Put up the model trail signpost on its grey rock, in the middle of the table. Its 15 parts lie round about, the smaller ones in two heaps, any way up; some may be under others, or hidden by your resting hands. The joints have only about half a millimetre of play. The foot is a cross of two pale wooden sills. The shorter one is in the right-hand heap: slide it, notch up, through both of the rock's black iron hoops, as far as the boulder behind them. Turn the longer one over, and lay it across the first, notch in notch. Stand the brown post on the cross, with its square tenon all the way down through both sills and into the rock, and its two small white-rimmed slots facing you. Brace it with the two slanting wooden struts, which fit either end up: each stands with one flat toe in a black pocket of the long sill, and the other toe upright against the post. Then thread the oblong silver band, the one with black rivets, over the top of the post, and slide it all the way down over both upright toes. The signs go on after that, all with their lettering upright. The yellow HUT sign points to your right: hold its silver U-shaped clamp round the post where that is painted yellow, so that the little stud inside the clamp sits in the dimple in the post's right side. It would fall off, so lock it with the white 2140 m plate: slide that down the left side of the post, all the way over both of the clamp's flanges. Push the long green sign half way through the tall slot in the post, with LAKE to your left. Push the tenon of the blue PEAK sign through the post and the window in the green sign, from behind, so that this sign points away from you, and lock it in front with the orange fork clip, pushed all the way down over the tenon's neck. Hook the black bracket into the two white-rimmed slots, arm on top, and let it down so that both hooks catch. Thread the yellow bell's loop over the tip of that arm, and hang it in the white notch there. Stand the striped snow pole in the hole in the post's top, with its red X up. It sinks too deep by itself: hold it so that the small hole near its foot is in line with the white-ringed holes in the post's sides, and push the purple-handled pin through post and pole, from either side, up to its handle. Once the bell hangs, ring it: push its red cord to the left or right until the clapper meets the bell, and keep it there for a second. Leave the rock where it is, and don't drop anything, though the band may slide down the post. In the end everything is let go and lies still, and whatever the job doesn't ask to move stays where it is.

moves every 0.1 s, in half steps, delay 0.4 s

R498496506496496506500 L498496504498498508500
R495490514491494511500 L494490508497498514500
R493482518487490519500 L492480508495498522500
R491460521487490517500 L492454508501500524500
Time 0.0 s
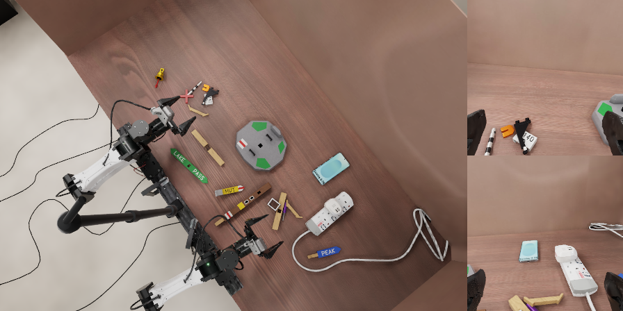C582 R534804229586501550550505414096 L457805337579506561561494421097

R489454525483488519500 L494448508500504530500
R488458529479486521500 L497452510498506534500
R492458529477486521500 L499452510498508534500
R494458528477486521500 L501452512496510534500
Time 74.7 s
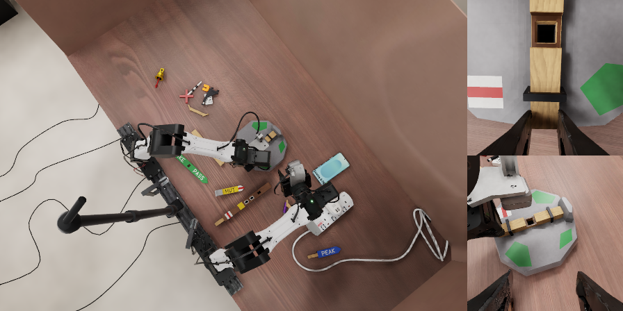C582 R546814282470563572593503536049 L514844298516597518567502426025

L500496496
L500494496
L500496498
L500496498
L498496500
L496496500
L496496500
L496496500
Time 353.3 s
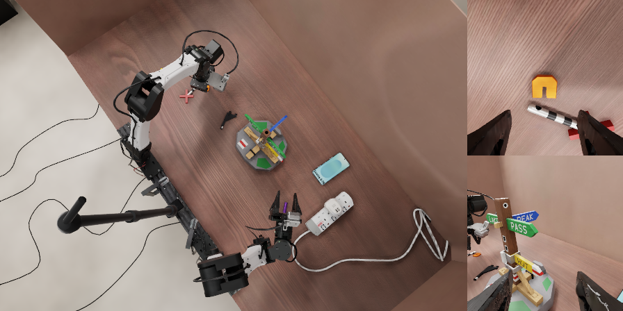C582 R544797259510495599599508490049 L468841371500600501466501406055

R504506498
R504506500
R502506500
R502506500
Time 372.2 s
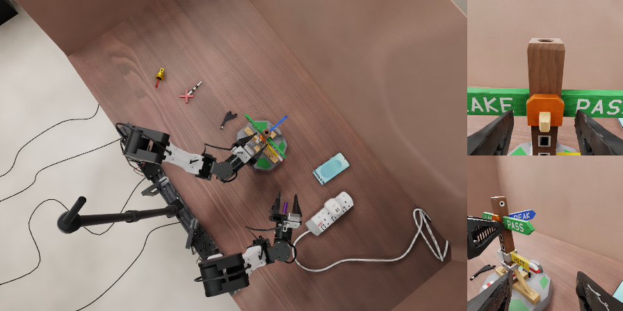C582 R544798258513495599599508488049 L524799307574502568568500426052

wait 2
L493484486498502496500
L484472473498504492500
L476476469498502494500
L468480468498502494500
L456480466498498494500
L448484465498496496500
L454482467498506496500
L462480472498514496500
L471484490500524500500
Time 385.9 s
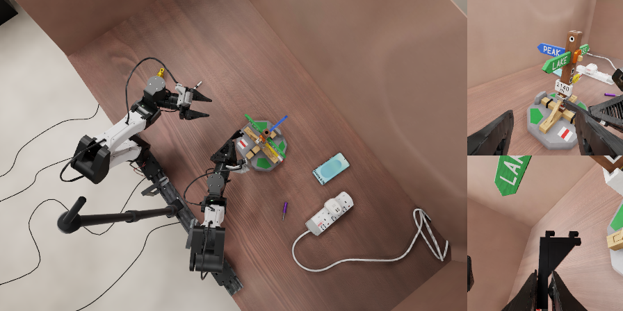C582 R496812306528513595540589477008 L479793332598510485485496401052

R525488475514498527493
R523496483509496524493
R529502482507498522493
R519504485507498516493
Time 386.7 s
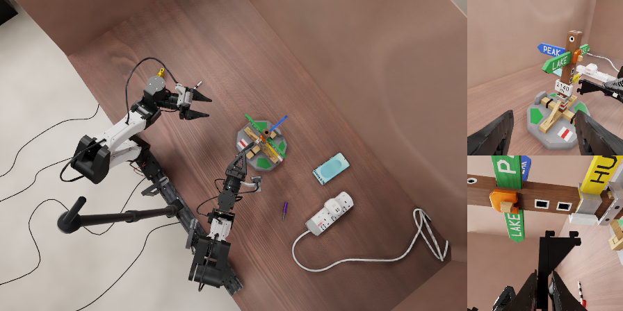C582 R508808295532504595506600494008 L479793332598510485485496401052

R494476506508492500493
R496476504506494498493
R496478504506494496493
R496476504506496496493
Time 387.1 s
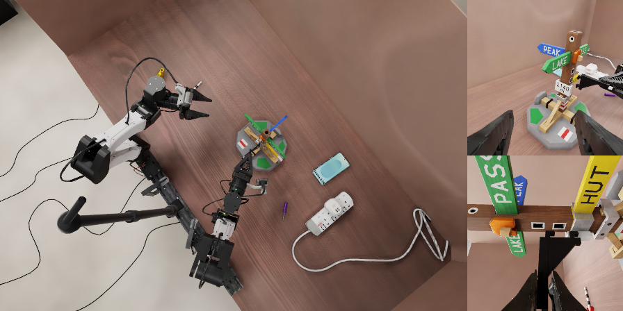C582 R513808294534503594499600497008 L479793332598510485485496401052

R496480502506496496493
R498482500504498496493
R500484500
R500486500
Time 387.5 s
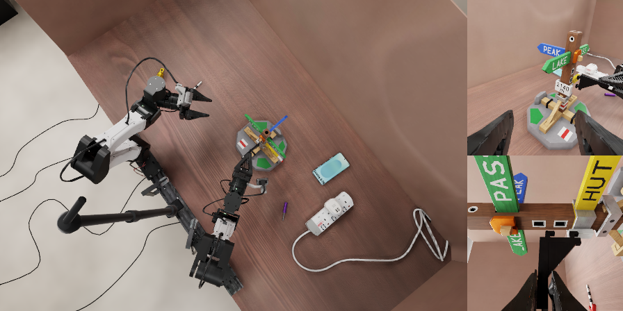C582 R513808294533503594498600498008 L479793332598510485485496401052

R500492500
hold
hold
hold
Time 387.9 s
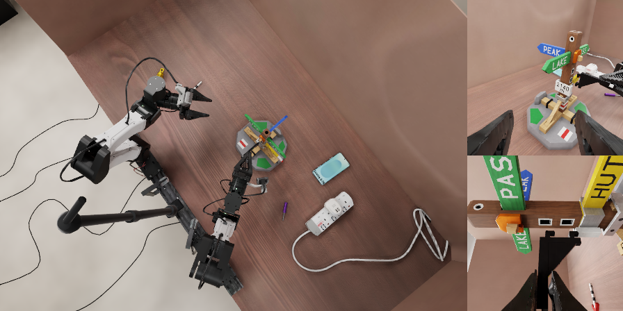C582 R512806294531501595499600499008 L479793332598510485485496401052

hold
hold
hold
R504500500500498502493
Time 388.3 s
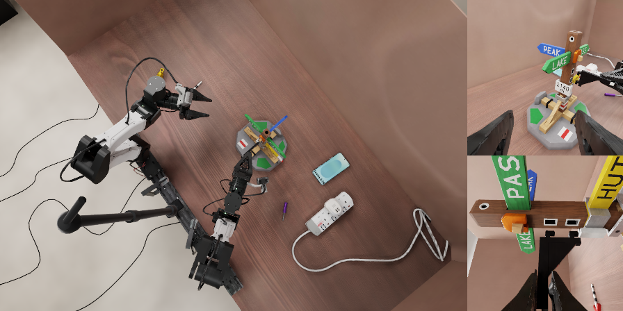C582 R512805294531500595500600500008 L479793332598510485485496401052

R506498502498496504493
R508498504
R506492508
R504494508
R504500508
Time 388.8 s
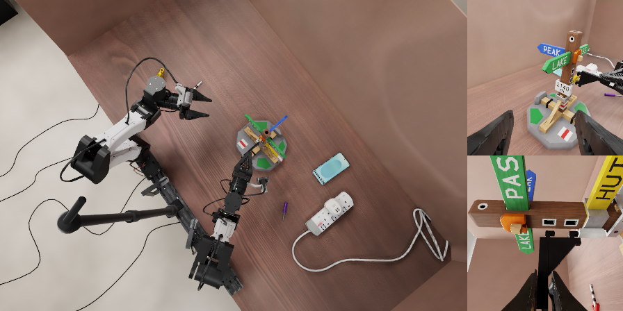C582 R513806294531502595500600499008 L479793332598510485485496401052

R504504506
R504506506
R504510506
R504510506
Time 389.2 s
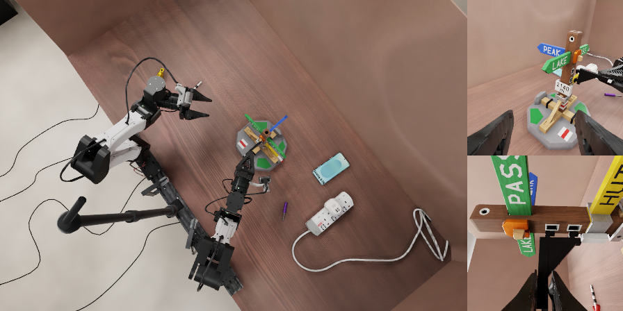C582 R514804295530501595500600499008 L479793332598510485485496401052

R502514506
R502514506
R502516506
R504516506
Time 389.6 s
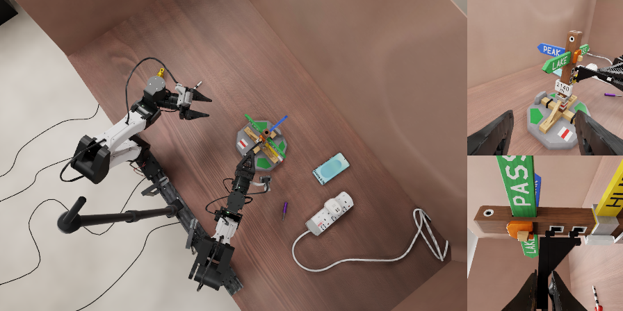C582 R514803295530500595500600500008 L479793332598510485485496401052

R504514506
R502506504
R502504504
R502506502
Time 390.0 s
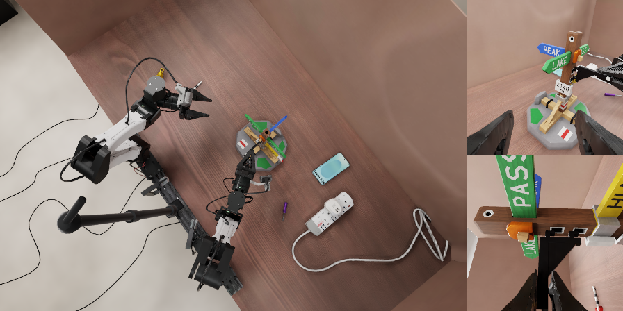C582 R515804296530501595500600499008 L479793332598510485485496401052

R502506502
R502504502
R502500502
R502500504
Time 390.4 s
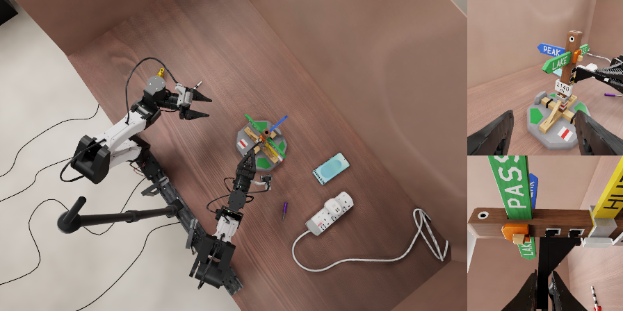C582 R515804296530501595499600499008 L479793332598510485485496401052

R502500504
R504502504
R504500502
R504500502
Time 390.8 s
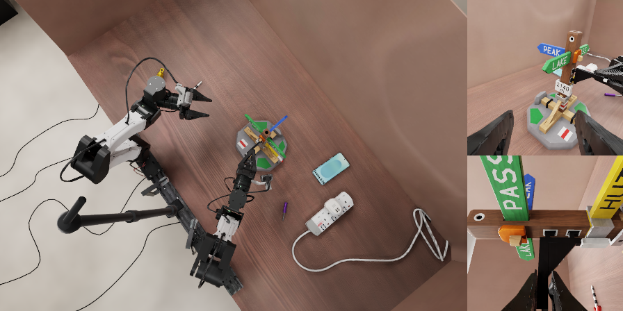C582 R515805297530502595498600499008 L479793332598510485485496401052

hold
hold
hold
hold
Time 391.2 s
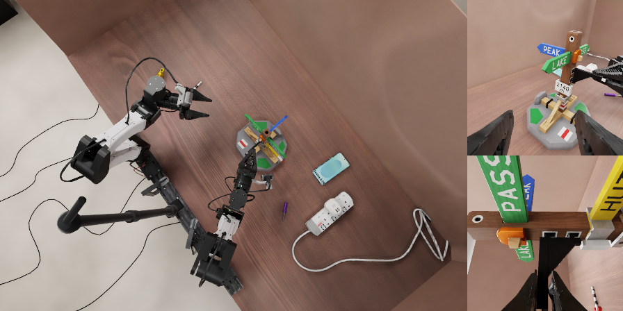C582 R516805297530502595498600499008 L479793332598510485485496401052

R502500502500500500509
R504500502
R504500504
R504500504
R502500504
R502500502
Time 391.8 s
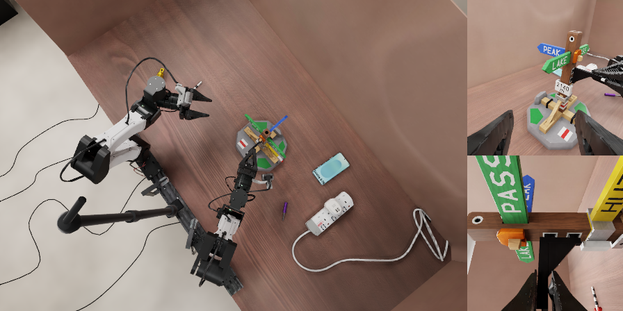C582 R516805297530502596498600499008 L479793332598510485485496401052

hold
R502500502
hold
R502500502
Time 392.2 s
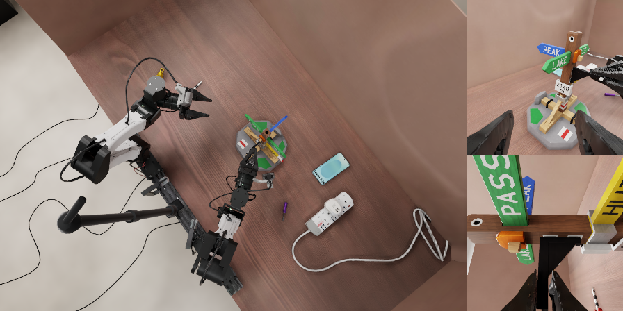C582 R517805298530502596498600499008 L479793332598510485485496401052

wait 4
R502502500
R500504500498496502500
hold
hold
R498502498
hold
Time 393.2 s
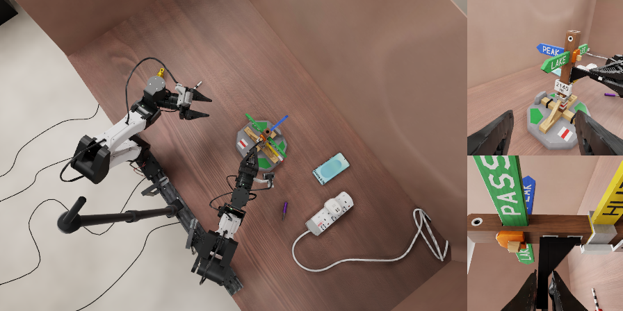C582 R517805298529502596498600499008 L479793332598510485485496401052

R498504498
R498504498
R498506498
R498508498
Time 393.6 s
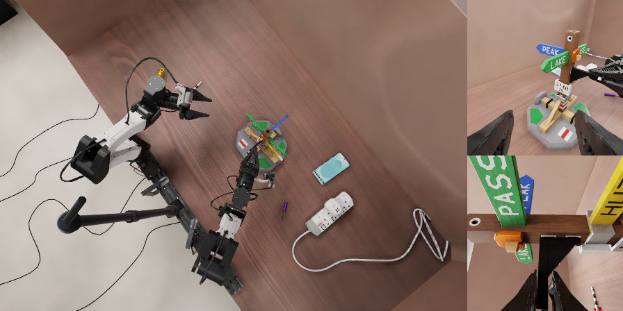C582 R518805298528503596497600498008 L479793332598510485485496401052

R498508498
R498510498
R498510498
R498510498
R498508498
R498508498
R498506498
R498506498
R498506498
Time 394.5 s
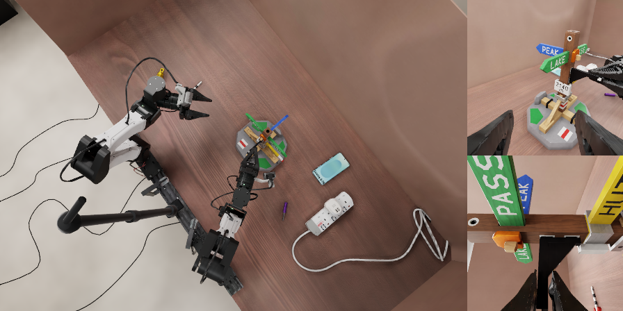C582 R518806299528503596497600498008 L479793332598510485485496401052

R498506498
R498506496
R498506496
R498504498
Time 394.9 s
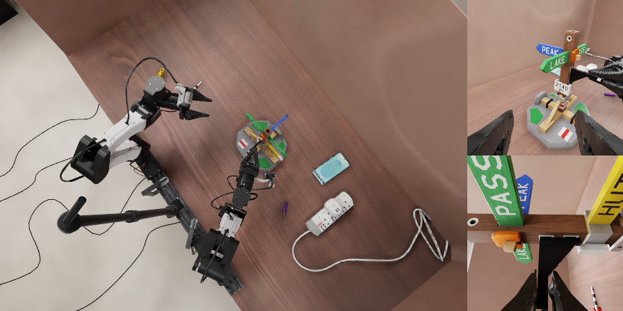C582 R518806299528502596497600498008 L479793332598510485485496401052

hold
hold
R500502498500500500525
R500502498500500500525
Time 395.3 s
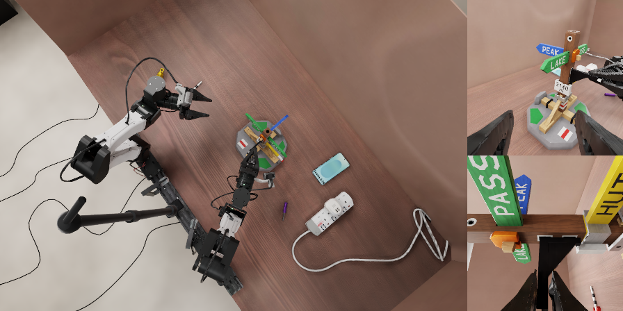C582 R517806298528503596497600498008 L479793332598510485485496401052

R500500500500500500513
hold
hold
hold
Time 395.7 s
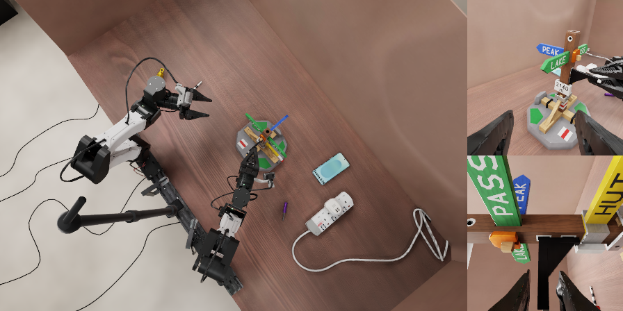C582 R517807298528503596497600498026 L479793332598510485485496401052

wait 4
R500486492504500498500 L507500520496496504500
R497472484508500498500 L512502539490490509500
R492476472506500498500 L513506561487482513500
R490480463 L510512576483474517500
R487490451 L507520586481468521500
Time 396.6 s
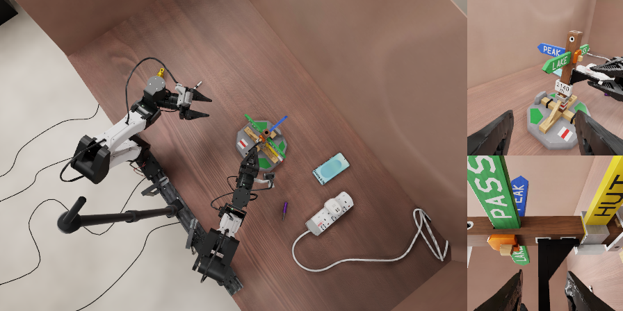C582 R517807298528503596497600498032 L479793332598511484485495401052

R485496443500500500500 L503524594479466523500
R500478460501500488500 L499530598479464525500
R517458481505498476500 L495534598479462527500
R530480492496496464500 L489536595479462527500
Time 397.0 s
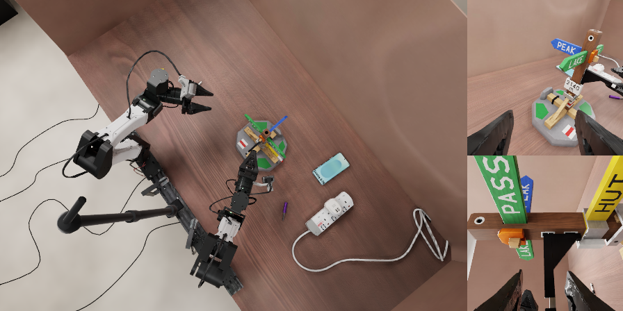C582 R516806294528502596497600499032 L480794339598517490493485401052

R534498496490494459500 L485538595478462529500
R534494494487492451500 L479542591478462529500
R534484492489492445500 L475544590478464531500
R531470488493490438500 L469548586478464531500
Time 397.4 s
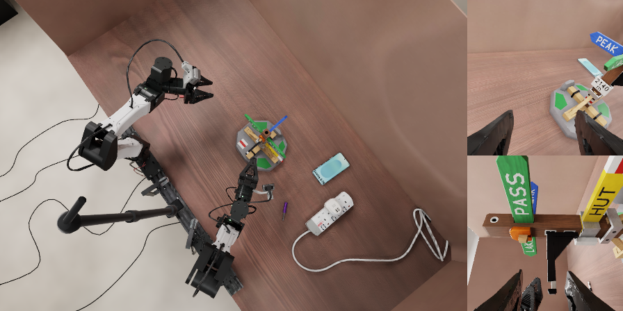C582 R517805288529501596501600499032 L480799353595531503512472405052

R529472486493490438500 L465548582478464531500
R529472484493490438500 L460550576478466533500
R527474482490490436500 L456552573478466533500
R527472480490490436500 L452552571480468535500
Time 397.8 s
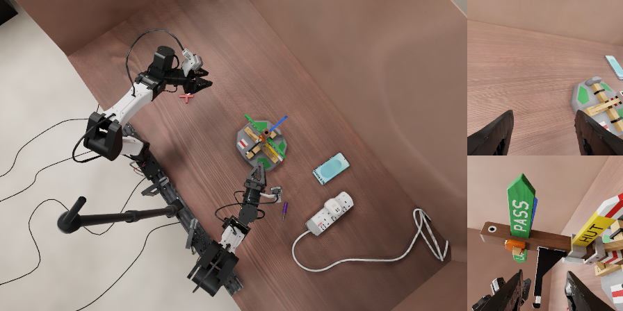C582 R524806285528502596520598492032 L476805365587547513533462413052

R525472481492490436500 L448554565478468535500
R525474477492490436500 L441552559478470537500
R525476475490490436500 L437554556478470537500
R523478473490490436500 L435552552478470537500
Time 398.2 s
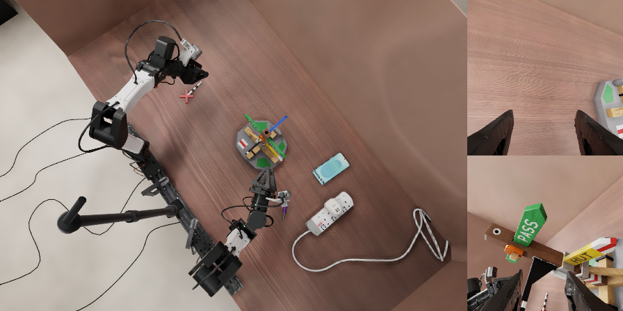C582 R530804280526500597545589488032 L470813375575564517553458426052

R523476473490490436500 L430552546476472539500
R520480471491490438500 L426552540476474539500
R520478469490492436500 L424550536476474541500
R518480467490492436500 L422548530476476541500
